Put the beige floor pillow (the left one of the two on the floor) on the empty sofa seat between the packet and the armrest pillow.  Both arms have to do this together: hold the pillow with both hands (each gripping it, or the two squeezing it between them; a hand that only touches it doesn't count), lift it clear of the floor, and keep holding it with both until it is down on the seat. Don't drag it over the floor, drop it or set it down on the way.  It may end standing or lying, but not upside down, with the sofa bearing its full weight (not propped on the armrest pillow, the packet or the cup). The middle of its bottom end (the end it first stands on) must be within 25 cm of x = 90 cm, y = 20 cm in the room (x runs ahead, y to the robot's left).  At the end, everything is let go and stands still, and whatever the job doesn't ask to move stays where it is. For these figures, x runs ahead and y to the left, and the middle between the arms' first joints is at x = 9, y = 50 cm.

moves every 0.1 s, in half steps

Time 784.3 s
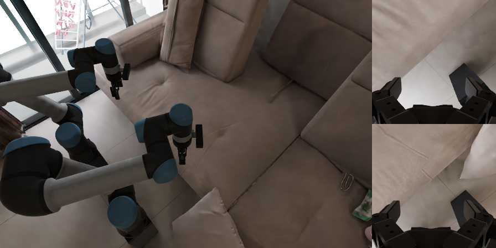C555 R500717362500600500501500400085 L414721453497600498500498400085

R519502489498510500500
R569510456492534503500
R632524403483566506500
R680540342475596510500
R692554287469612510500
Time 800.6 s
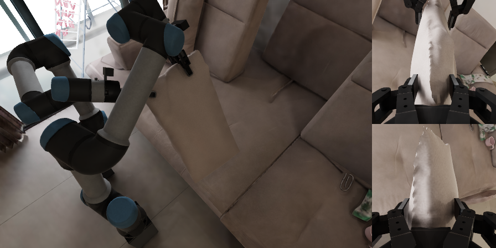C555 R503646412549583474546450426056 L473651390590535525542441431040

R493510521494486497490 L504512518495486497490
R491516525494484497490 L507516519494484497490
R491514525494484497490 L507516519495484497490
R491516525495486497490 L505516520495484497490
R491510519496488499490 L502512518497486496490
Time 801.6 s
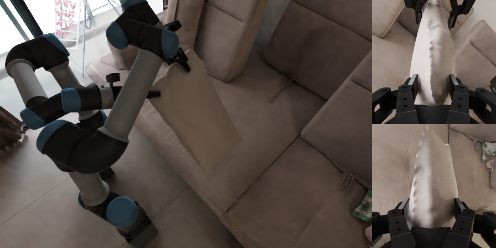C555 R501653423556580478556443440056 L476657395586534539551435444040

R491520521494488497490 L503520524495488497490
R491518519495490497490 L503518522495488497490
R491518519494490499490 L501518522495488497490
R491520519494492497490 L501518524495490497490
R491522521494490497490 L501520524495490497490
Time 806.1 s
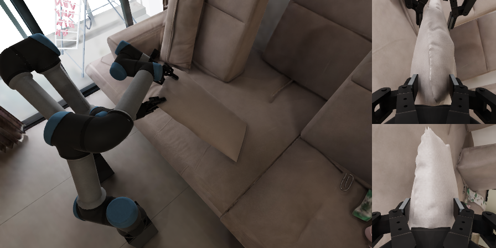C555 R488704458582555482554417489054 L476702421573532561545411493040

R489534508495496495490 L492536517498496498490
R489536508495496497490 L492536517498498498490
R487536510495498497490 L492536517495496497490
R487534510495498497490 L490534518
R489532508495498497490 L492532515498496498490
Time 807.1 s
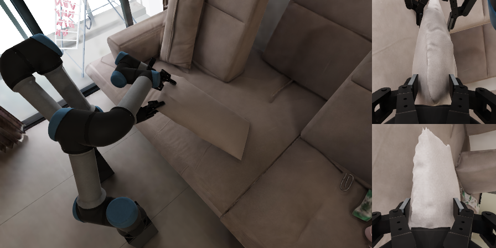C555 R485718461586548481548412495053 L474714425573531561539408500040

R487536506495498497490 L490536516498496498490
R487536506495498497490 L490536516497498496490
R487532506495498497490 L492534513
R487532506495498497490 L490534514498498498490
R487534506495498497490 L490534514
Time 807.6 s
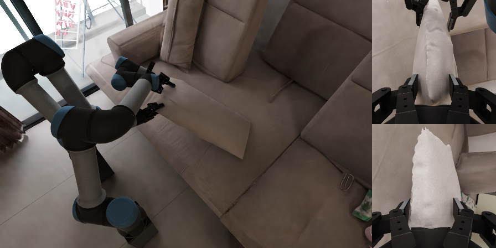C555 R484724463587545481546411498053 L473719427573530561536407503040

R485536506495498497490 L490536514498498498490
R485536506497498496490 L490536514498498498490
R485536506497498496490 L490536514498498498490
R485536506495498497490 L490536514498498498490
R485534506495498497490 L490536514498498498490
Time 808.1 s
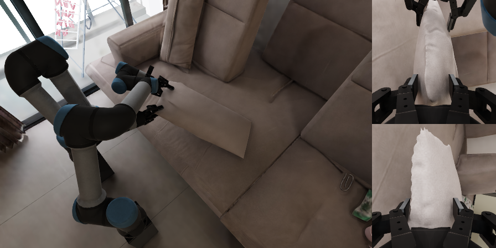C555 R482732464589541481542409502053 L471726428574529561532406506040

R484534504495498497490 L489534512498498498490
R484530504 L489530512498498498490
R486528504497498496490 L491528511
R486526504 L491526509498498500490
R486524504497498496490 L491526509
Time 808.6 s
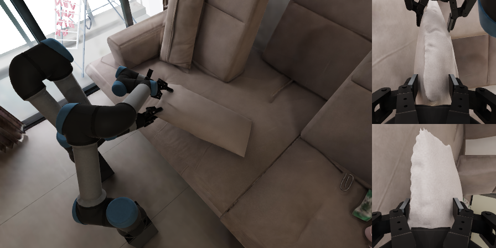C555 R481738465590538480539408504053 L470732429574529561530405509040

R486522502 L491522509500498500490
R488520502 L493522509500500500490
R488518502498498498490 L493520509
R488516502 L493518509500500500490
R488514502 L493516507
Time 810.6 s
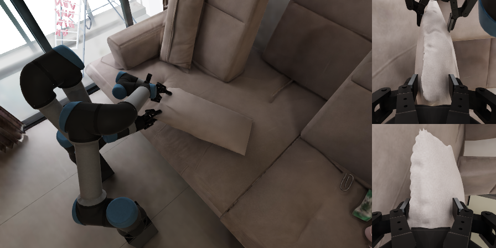C555 R479745467592534480536407507052 L468739431575528561526404512040

R490508501 L495508507
R490506501 L495506505
R490504499 L497506505
R492504499 L497504505
R492504499 L497504505
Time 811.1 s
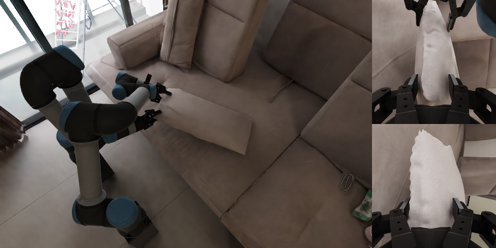C555 R479746466592534480536407507053 L468739431575527561526404512040

R500500500 L500500500500500500490
R500500500 L500500500
R495498497 L499504508
R490494487 L499502518
R494492499 L489498508
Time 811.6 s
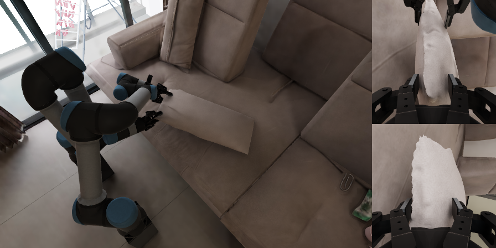C555 R480747467592533480535407508051 L469739429575527560525404512038

R488486488 L493498523
R488474484503500504460 L489494520
R486468484505500503460 L485494524
R483462480505500503460 L485492538
R489468495505500503460 L481488525500498502461
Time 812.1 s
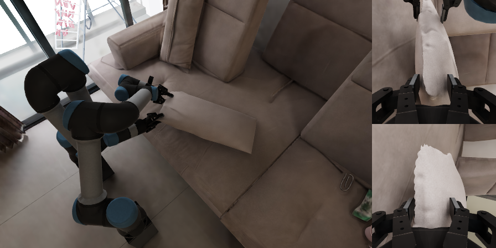C555 R481750467593531479534406510045 L471740426576527559525404511037

R486444488507500505460 L481476535500496502464
R486440486507500505460 L478474542500494502463
R490448499505500505460 L473474540500494502463
R487436496507500505460 L476476542500494502466
R486438488505500505460 L471476555500492502468
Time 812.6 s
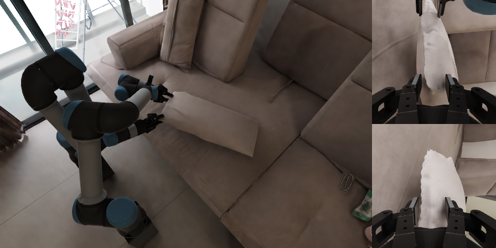C555 R481750469593531480533406509031 L472739423577527557525404512031

R490450489503500506466 L474484544502492502468
R487432482505502507473 L465480567502490502470
R490446483503502506476 L470484559502490502470
R486432476503502508478 L461482582504488501475
R491450479503502506494 L470488561502490502476
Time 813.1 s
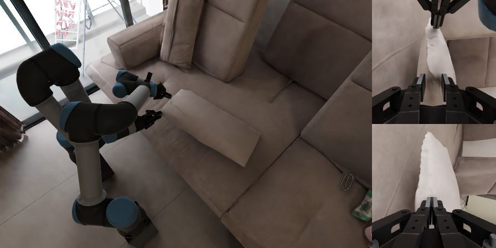C555 R480743467592534480536407507001 L469737429575527560525404512022

L495500509500500500478
L497500506500498500479
L497500505502500500479
L497500505500498500480
L497498505
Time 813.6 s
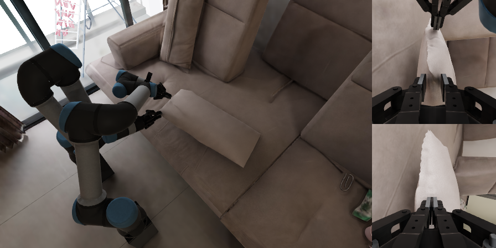C555 R480743467592534480536407507001 L468737430575527561525404512020

L499498504
L498498502
hold
L499500504
L499500504
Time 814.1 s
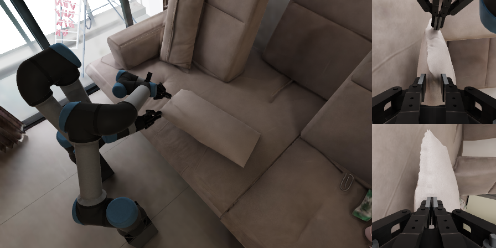C555 R480743467592534480536407507001 L468737430575528561525404512020

L499500504
L498498502
L498498502
R490500503500498500540 L496498499507500505540
R483498508500496500540 L495498497511502509540
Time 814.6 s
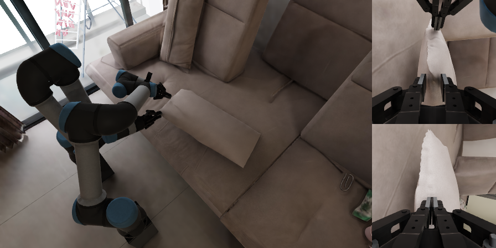C555 R479743467592534480536407507008 L468737429574528561527404510025

R475492510502494500540 L498496484512506511540
R475486510504494499540 L501496476507508507540
R473482510504496499540 L502494467505510505540
R477486509504496499540 L501494476503506504530
R481480511504496499537 L501492478500506502517
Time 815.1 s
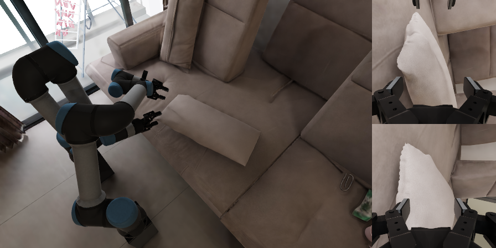C555 R474740469593534484535407506066 L469736424576528559532405504083

R485476510506496499525 L501490480498506500500
R485472510506498499514 L503490475498508500500
R485474508506498499500 L503490477498508500500
R485474510 L503490477498506500500
R489478508504498499500 L502492484
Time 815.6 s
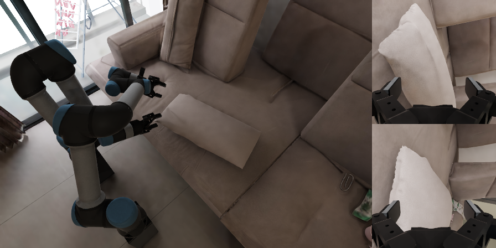C555 R472735470593534487535406504085 L469735419579529554533406503085

R488452514510496499500 L504474471496508503500
R484426516516496498500 L508454458493512505500
R486436514514496498500 L507458465492512503500
R491470507506498499500 L502480486496504501500
R496496503
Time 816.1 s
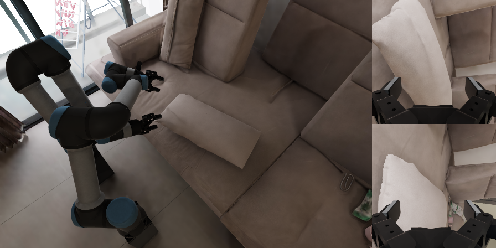C555 R470726472594534491534406498085 L471729413581532549535406504085

R496498503
R497498505
R497498505
R497498505
hold
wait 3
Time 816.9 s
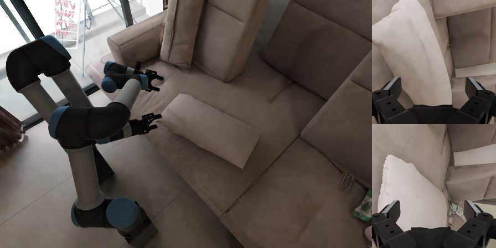C555 R470725472594534491534406498085 L470729413581532549535406504085

hold
hold
hold
hold
hold
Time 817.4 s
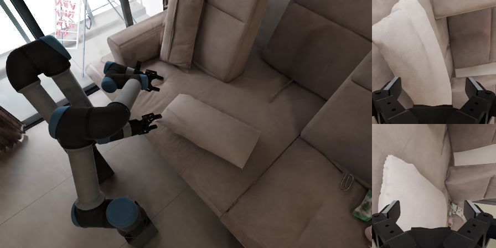C555 R470725472594534491534406498085 L470729413581532549535406504085

hold
hold
hold
hold
hold
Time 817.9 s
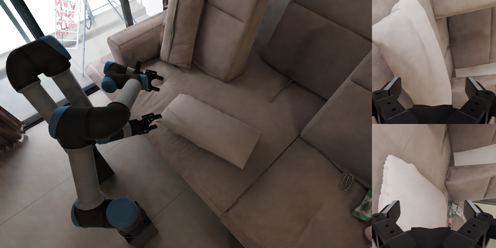C555 R470725472594534491534406498085 L470729413581532549535406504085

done
